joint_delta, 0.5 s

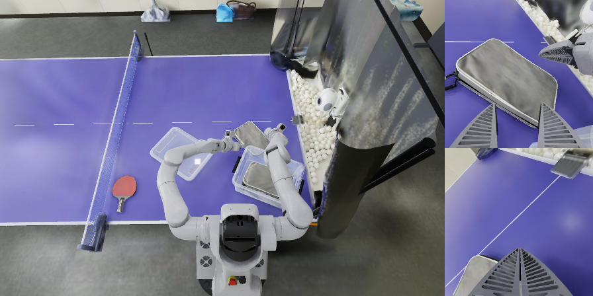R joints 40 15 147 -59 -107 -12 16, 771 -267 72, 68 1 -74, -50 -72 -47, 0. L joints -30 26 119 -72 -124 11 0, 641 -79 91, 40 -60 -70, -43 -79 43, 74. Camera -145 45 1517, 47 1 -88, 0 -100 -2

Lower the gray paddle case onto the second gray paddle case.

R426464487593486504498500 L556446508604527485436499
